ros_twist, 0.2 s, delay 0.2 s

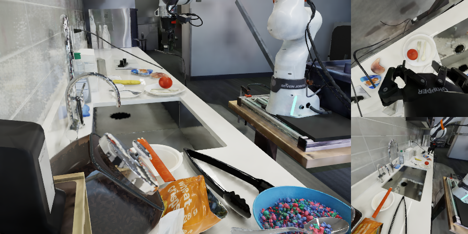R 373 -475 373, -2 -1 -100, 45 89 -2, 87. Camera 639 931 553, -20 -92 -35, -98 21 0

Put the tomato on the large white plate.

twist: {linear: {x: 0.001, y: 0.000, z: -0.002}, angular: {x: 0.01, y: 0.01, z: -0.01}}
gripper: {position: 0.088}
